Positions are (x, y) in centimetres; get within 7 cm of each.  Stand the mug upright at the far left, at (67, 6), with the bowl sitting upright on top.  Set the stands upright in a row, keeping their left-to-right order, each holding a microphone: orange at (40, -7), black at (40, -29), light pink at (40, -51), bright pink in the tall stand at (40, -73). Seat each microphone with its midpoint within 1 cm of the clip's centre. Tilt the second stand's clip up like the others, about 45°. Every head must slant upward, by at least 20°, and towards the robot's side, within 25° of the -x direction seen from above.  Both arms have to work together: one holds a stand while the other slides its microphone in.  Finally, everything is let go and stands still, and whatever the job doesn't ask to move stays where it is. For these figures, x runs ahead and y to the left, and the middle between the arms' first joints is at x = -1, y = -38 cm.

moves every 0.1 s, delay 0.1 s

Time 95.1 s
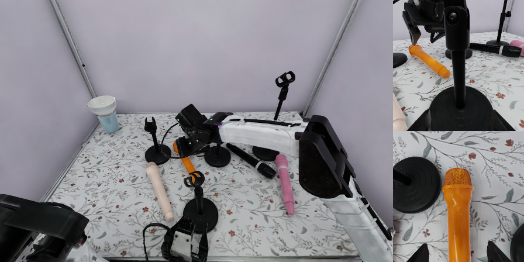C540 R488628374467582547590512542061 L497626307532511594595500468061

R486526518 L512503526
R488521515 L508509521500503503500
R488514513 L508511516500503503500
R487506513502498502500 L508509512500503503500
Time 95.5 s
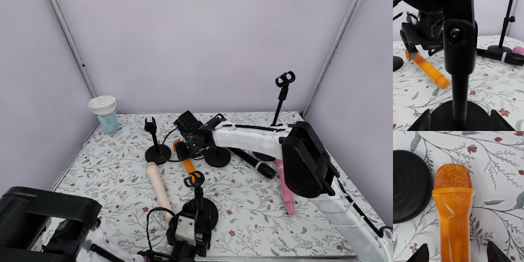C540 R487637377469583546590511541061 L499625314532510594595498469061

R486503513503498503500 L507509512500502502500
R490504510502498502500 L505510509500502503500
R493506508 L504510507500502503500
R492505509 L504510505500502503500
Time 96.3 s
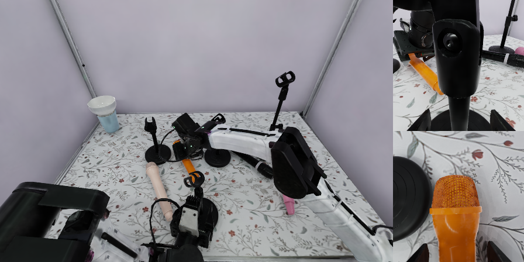C540 R483641381467582547590512542061 L500625319532511594595498468061

R494503506 L502509501
R496502504 L502509501
R497501503 L502509501
R497500503 L501508501
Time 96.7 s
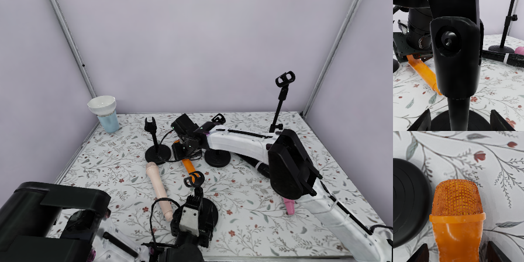C540 R482642382467582547590512541061 L501626319532511594595499468061

R497500503 L501505501
R497500503
R497500502
hold
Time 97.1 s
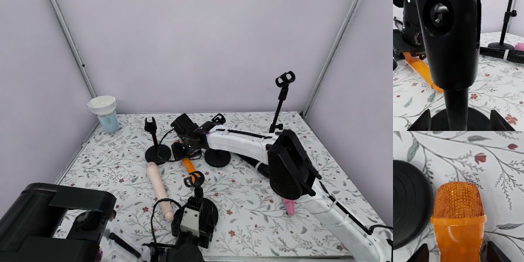C540 R482642382467582547590512542061 L501628319533511594594500467061

hold
hold
hold
hold
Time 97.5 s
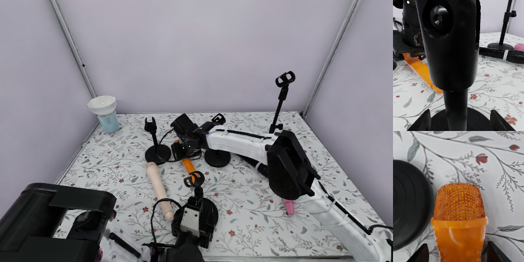C540 R482642382467582547590512543061 L501628319533511594594500467061

R500499500501500500460 L499501500500499500460
R500499500501500500460 L499500500500499500460
R500500500501500500460 L499500500500499500460
R500500500500500501466 L499500500500499500478
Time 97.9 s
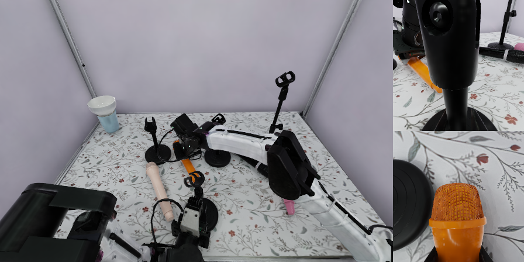C540 R482642382467582547590512543036 L501628319533511594594500467019

R500500500500500501466 L500500500500500500485
R500500500500500501466 L499500500500500500485
L499500500500500501485
L499494500500500502490
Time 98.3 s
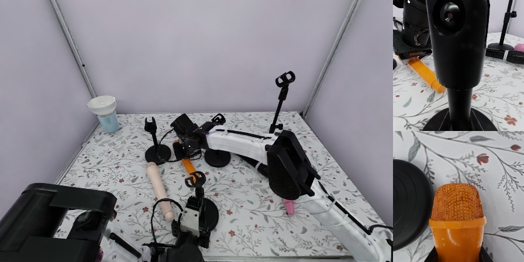C540 R482642382466582547589512543036 L501628319533511594594499467016

L498488500500500504490
L499477500500500502490
L499467500501500500490
L503466499500503499490
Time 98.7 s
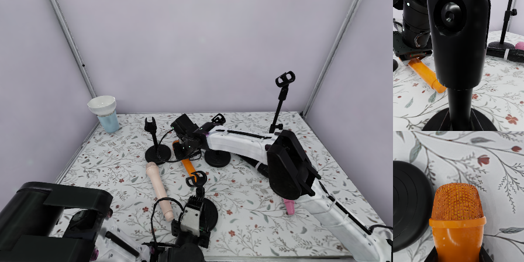C540 R481642382466581547589513543036 L501627319533513594594503467016

L507465499500506496490
L513466498500511493490
L517467497500516491490
R502493498 L519469496500521490490
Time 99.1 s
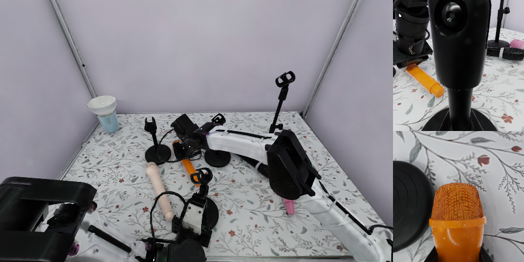C540 R481642382466581547589513543036 L503624319538516591592507461016

R503485498499500498490 L521467494501525488490
R502470497501499499490 L522462493501527487490
R500455497503498501490 L523459491501529486490
R497456498505498502490 L520459491502523486490
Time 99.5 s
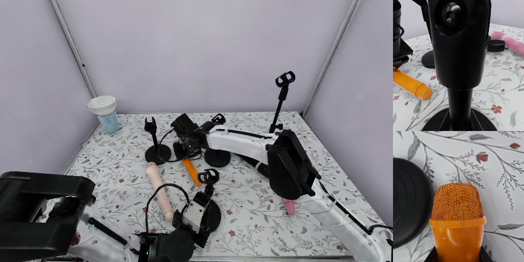C540 R483642381468583546590511543036 L506626319557521580580509441016

R493442499509496506490 L518459490502521486490
R489430500513495509490 L516458490502520485490
R487422499516494511490 L513458491501520485490
R484428502515495512490 L511458492502517485490
